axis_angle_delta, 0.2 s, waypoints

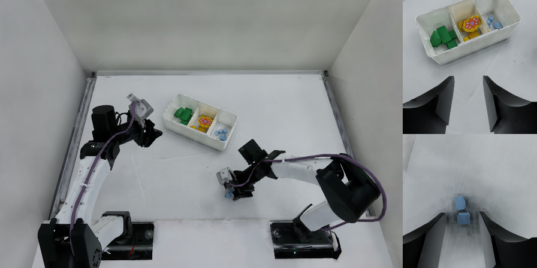R 145 -76 20, -25 66 -71, 94 34 -1, 44. L 305 192 218, 61 -71 -36, -75 -66 2, 41. Camera -173 42 969, 52 -1 -86, -1 -100 0

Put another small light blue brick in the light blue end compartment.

right position: 0.3 -0.2 0.1; rotation: -0.72 -0.03 -0.69 0.6; gripper: 0.0
left position: 0.0 0.0 0.0; rotation: -0.46 0.63 0.63 0.1; gripper: 4.0
